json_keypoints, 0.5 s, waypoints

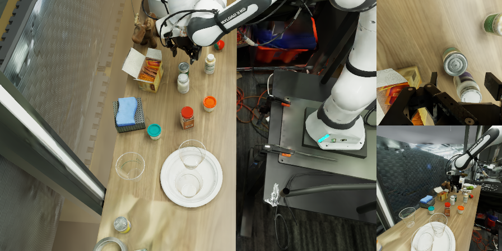R 588 -101 119, 0 0 -100, -96 27 0, 67. Camera 406 638 1105, 9 -42 -90, -98 -22 0
{"arm": {"points": [588.9, -100.1, 239.0, 630.2, -112.4, 118.9, 546.5, -88.9, 119.1]}}

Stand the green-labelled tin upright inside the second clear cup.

{"arm": {"points": [587.5, -104.1, 189.3, 629.5, -115.7, 69.4, 545.9, -92.1, 69.3]}}
